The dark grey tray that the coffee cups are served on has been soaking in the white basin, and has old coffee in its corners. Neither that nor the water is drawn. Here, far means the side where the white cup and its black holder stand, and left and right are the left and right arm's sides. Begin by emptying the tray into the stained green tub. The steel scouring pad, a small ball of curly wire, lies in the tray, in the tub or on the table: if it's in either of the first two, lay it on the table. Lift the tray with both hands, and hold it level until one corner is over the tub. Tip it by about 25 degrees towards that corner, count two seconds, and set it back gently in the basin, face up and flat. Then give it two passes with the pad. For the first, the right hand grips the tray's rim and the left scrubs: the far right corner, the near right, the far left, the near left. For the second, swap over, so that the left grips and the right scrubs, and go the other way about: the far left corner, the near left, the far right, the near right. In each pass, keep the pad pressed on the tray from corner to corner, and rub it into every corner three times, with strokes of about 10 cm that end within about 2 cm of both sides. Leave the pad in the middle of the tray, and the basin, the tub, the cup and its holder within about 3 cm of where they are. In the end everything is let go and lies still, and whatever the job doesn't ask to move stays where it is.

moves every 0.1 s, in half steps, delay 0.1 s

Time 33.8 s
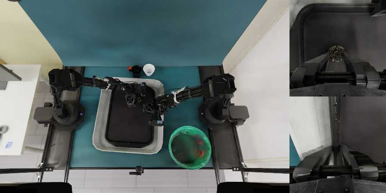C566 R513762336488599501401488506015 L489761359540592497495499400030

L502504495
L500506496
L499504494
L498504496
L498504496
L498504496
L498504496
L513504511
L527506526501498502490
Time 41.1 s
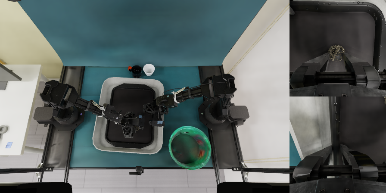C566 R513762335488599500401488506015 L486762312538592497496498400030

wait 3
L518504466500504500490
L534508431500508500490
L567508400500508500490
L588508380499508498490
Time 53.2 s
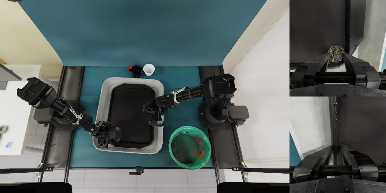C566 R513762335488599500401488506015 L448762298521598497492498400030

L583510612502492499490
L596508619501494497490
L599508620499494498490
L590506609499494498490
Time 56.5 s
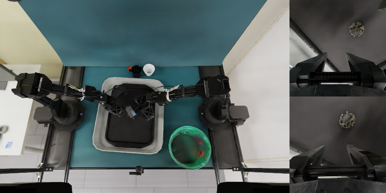C566 R492749334476597496452492588049 L455747334516599501581487443043

R412470505489560522506 L449498497489440506495
R412468505489560522500 L447498498489440506500
R419466504491552521505 L453500500491448505500
R426466505494546519500 L460500501491454505500
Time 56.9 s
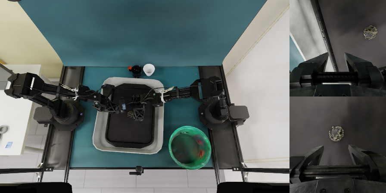C566 R481749333469595499495499600057 L445746334514599499597487482037

R446468505498526517500 L475502500496472505500
R462466504501508515500 L485504501497488504500
R469466505502500512500 L494504501
R471468506502500512500 L496504500
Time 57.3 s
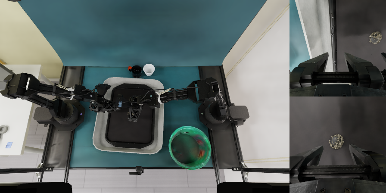C566 R477749333467594501507501600059 L442746333513599498599487494037

R474468507502500512500 L498504501
R473466505502500512500 L498504501
R479470504503500510500 L498504501
R487478505501500506500 L498504501
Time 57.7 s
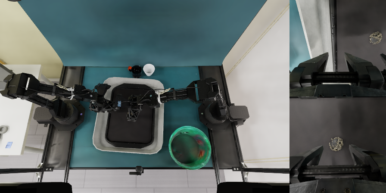C566 R475748334464593502507501600059 L442746334513599498599487494037

R494484501 L498504501
R496486502
R496486502
R498494501
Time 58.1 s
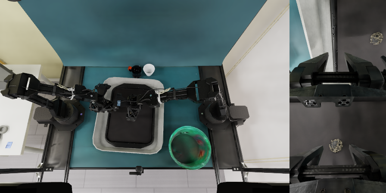C566 R474746334462593502507501600059 L442746334512599498599488495037

R499496503
hold
hold
hold
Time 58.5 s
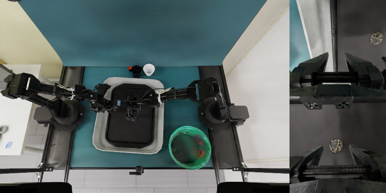C566 R474745334462593502507501600059 L442746334512599498599488495037

hold
R508536498 L490516498
R517570498 L479534495
R520592499 L482542496
R518602500 L489544497
R518590500501500493500 L496544497
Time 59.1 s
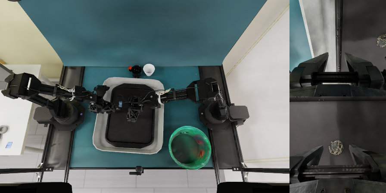C566 R474752334459591502506501600059 L439752334511599498599489495037

R515572499501500493500 L498542496
R514554497501500493500 L503538496
R517542498501502493500 L509534495
R517534498499502494500 L513530495
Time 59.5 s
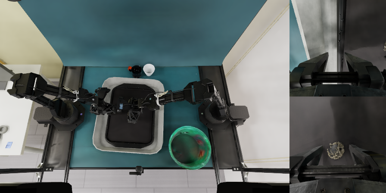C566 R474759334459591502506500600059 L439759334511599499599489496037

R516532496499500494500 L515526494
R516530496499500494500 L512516496
R515530499500500491500 L509506495
R512524498499500494500 L508498494
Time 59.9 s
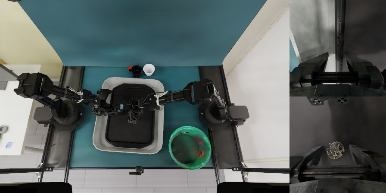C566 R475760334460592502507501600059 L441763334511599499599489496037

R508514498 L507496496
R504506498 L506496495
R502504499 L506496495
R502504499 L506496495
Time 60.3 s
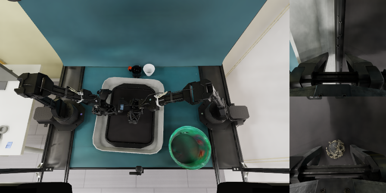C566 R475762334461592502507501600059 L441763334511599499599489496037

L505498497
R503504501 L506496499
R502504499 L505496502
R502504499 L503498501
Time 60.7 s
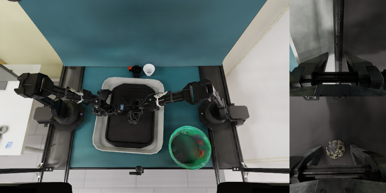C566 R475762334461592502507501600059 L441763333511599499599489495037

R502504499
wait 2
R502490499
R502482499
R502482499
R497482499
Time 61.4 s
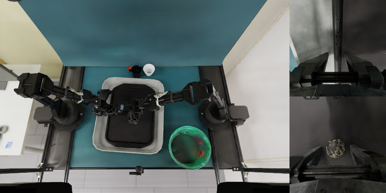C566 R476762334462593502507501600059 L441763333512599499599488495037

R496482500
R496484500
R496484500
R493484499
R496484500
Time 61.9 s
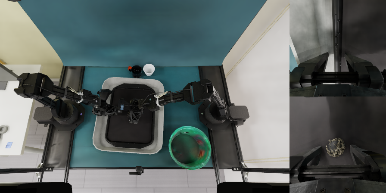C566 R477762334463593502507501600059 L441763333512599499599488495037

R493484499
R493486499
R494490501
R493492499
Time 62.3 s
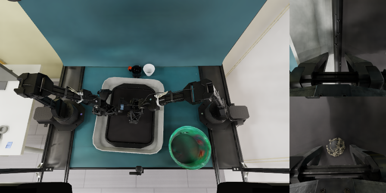C566 R477761334463593502507501600059 L441763333512599499599488495037

R496494502
R496494502
R497498499
hold
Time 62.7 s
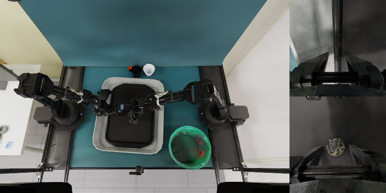C566 R476761334463593502507501600059 L441763333512599499599488495037

hold
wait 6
R501500502500500500483 L503500501502500499487
R500500500500500500483 L504500500500500500487
R501500502500502500460 L506500499500500500469
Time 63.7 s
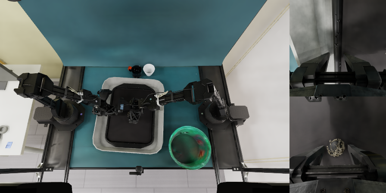C566 R476760334462592502507501600048 L442763333512599499599488495028

R498498501500502500460 L504500500500500500475
R502502499500500500471 L500502500501500502486
R500502500500500500471 L500502500501500502486
R499500498500500500471 L502502499501500502486
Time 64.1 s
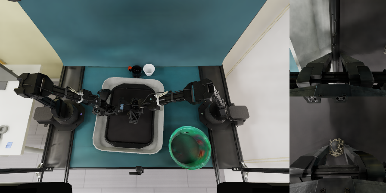C566 R476760334462592502507501600030 L442763333512599499599488495016

R496506518
R493514538
R486516564502500508490 L502502499
R482518586500502513490 L501504502
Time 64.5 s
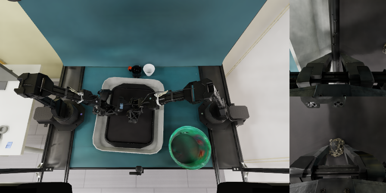C566 R474759336460592502505501600030 L442763333512599499599488494016

R483518597501504515490
R487524597500504513490
R491526586500504513490
R493526578499504512490
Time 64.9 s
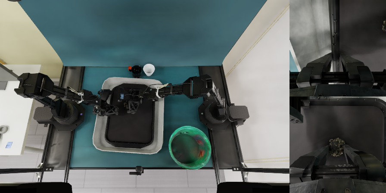C566 R469758351449586503505499600030 L442763333512599499599488494016

R501526549498502505490 L500504500
R507526526
R509524509
R510526502
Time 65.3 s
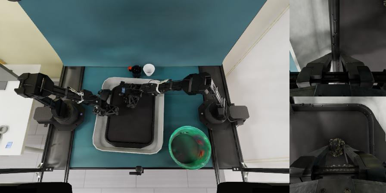C566 R468758359445583504506500600030 L442763333512599499599488494016

R508524503
R509524504
R508518503
R506512503
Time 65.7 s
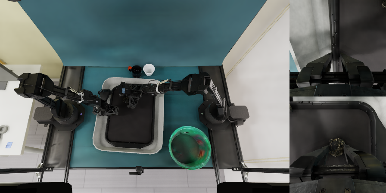C566 R468760359445584503506500600030 L442763333512599499599488494016

R506510503
R506506503
R504504503
R504504503
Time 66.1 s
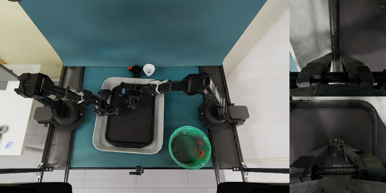C566 R469761359446584503506500600030 L442763333512599499599488494016

R503502501
R504504503
R501504502
R502504499
hold
R486506530500502500490
R471512556500504500490
R436508585
R416510602
R425510593
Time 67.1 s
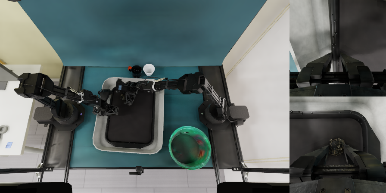C566 R461761366445583503507500600030 L442763333512599499599488494016

R440510579
R480504506501496497490
R517498442501492497490
R558494411502494499490
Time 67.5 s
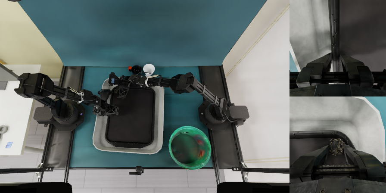C566 R453761375445583504507500600030 L442763333512599499599488495016

R587496389502494499490 L497504499
R582504390499494498490
R569510403499494498490
R524510476499500498490
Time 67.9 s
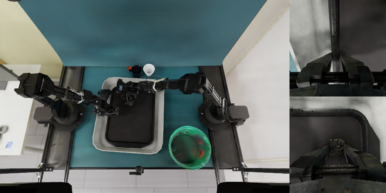C566 R465761363445583504506499600030 L442763333512599499599488495016

R488510538499506498490
R446510573
R418512597 L497504499
R425512593
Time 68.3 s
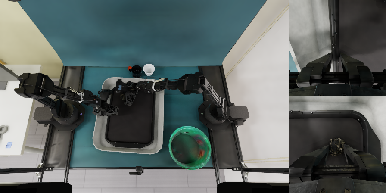C566 R461761366445583504507500600030 L442763333512599499599488495016

R440510581
R481502507501496497490
R517498442501490497490
R558494411500492500490
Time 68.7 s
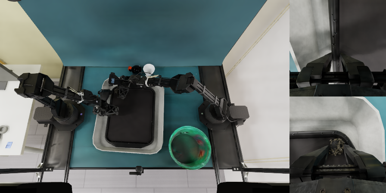C566 R452761375445584504508500600030 L442763333512599499599488495016

R585496386499492498490
R581504388499492498490
R569508403500494500490
R524510476499500498490
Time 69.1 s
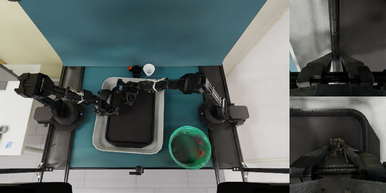C566 R466761362445583504505499600030 L442763333512599499599488495016

R485510537499506498490
R446510573496506497490
R419510601
R425510593
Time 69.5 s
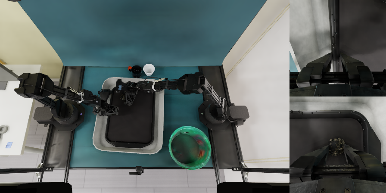C566 R458761368445583503507501600030 L442763333512599499599488495016

R440510581 L497504499
R480502506502496499490
R515496443502492499490
R557494414502494499490
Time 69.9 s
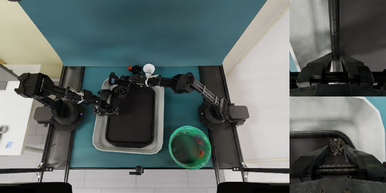C566 R453761375445583504508500600030 L442763333512599499599488495016

R586494388501492497490
R582498390499492498490
R566498402
R550502388498496492490
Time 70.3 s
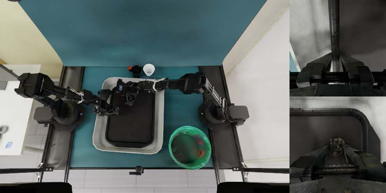C566 R467761361445584503505499600030 L442763333512599499599488495016

R543504365498498483490
R530506340500494482490
R521510329501490484490
R505510328502488495490
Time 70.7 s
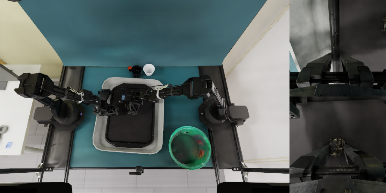C566 R471761345451587503509501600030 L442763333512599499599488495016

R495510331502490504490
R478510331502490512490 L497504499
R467510332503490519490
R455512361502490512490 L497504499
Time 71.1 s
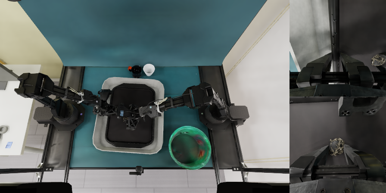C566 R469761322448585504509501600030 L442763333512599499599488495016

R450512386502488504490 L497504499
R428512396500492500490
R408510392
R417510397499494498490 L497504499
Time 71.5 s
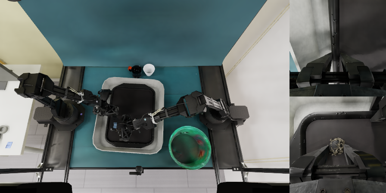C566 R456761307444583503507500600030 L442763333512599499599488495016

R437510404499494498490 L497504499
R484502470499498498490 L497504499
R526496529499502498490
R572494555 L497504499
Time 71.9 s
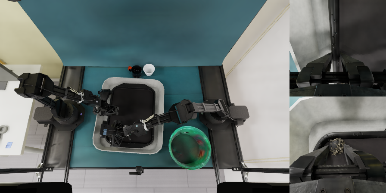C566 R447761300444583503507501600030 L442763333512599499599488495016

R602496575 L497504499
R596502572
R582508561 L497504499
R550510535 L497504499
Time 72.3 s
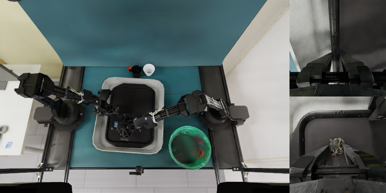C566 R461761311444582503506501600030 L442763333512599499599488495016

R524508517
R511506503
R508504503
R506504503
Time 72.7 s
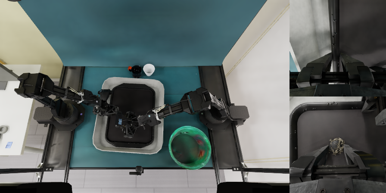C566 R465761313443582503506501600030 L442763333512599499599488495016

R506504503 L497504499
R508506503 L497504499
R508504503
R506504503 L496504500
R506504503 L497504499
R508506503 L497504499
R506504503 L497504499
R508506503
R506504503 L497504499
R509506504
R507504501
R491506466499498498490
R475508434499494498490 L497504499
R436510412499494498490
R411510389499494498490 L497504499
R417510392499492498490 L497504499
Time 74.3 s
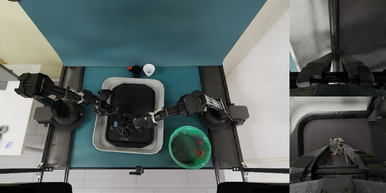C566 R454761307443582504507501600030 L442763333512599499599488495016

R436510403498492496490 L498504501
R486504469498498496490 L497504499
R526496529499504498490
R572496557 L497504499
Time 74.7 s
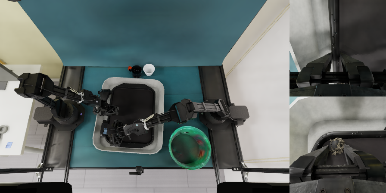C566 R448761301444583502506501600030 L442763333512599499599488495016

R601498578 L497504499
R598504575 L497504499
R580508562
R530510498499496498490
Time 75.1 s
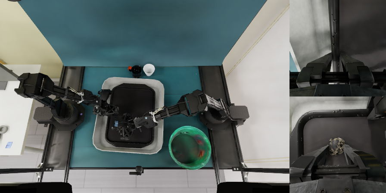C566 R462761311444582503507501600030 L442763333512599499599488495016

R487510441501492497490 L497504499
R440508407501492497490
R410508387500492500490 L497504499
R419510391499492498490 L497504499
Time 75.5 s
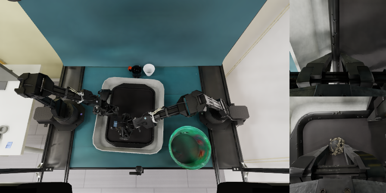C566 R454761307444583503507501600030 L442763333512599499599488495016

R434508404499494498490
R486504469499500498490 L497504499
R526496529499504498490 L497504499
R572492555
